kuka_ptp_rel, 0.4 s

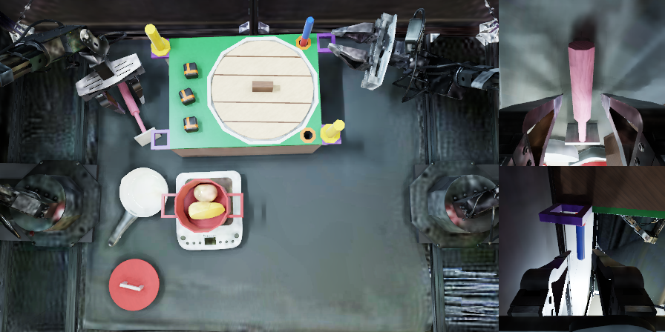R joints -72 19 43 -56 -84 24, 328 -172 178, 25 96 16, -97 25 1, 22. L joints 69 14 30 -19 61 -39, 243 304 19, -33 -18 -93, 47 -88 0, 43. Camera -1 0 851, 11 1 -99, 0 -100 -1

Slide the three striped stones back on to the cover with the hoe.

R: GRIP(23.1)
L: PTP_REL {A1 0.04, A2 -0.18, A3 -0.20, A4 0.08, A5 0.40, A6 -0.10}
L: GRIP(0.0)
